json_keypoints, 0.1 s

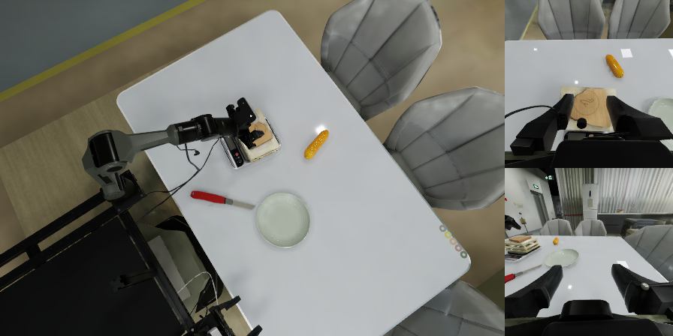R 180 -269 169, 98 12 -17, 12 -99 0, 83. L 496 213 176, 69 -5 -72, -8 -100 -1, 52. Camera 295 -110 1165, 12 20 -97, 86 -51 0
{"right": {"points": [62.0, -283.1, 189.2, 173.5, -218.1, 169.2, 185.5, -320.4, 169.0]}, "left": {"points": [412.7, 219.2, 262.8, 493.1, 177.2, 176.2, 498.7, 249.4, 176.8]}}

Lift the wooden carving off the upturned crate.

{"left": {"points": [461.7, 211.2, 247.1, 545.5, 177.3, 163.5, 550.0, 232.6, 163.9]}}
